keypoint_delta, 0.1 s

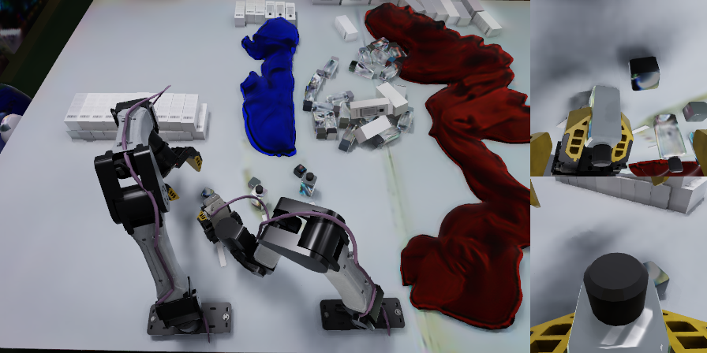R -156 825 384, -59 30 75, 78 -3 62, 34. L -218 764 443, 41 89 -20, 49 -4 87, 93. Camera 867, 0 86 52, 100 0 0

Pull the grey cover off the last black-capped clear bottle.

R498508503531495527478497484 L497467486491504513474513513
